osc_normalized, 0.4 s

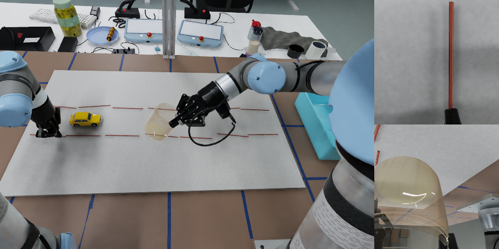R 429 -16 170, -33 80 -50, -92 -38 0, 4. L 483 393 36, 0 -1 -100, 100 -9 0, 2. Camera 4 2 711, 61 -9 -79, -5 -100 7

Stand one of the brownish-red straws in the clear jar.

[0.000, 0.000, 0.000, 0.000, 0.000, 0.000, 1.00, 0.099, -0.466, 0.143, -0.305, 0.141, -0.126, 1.00]
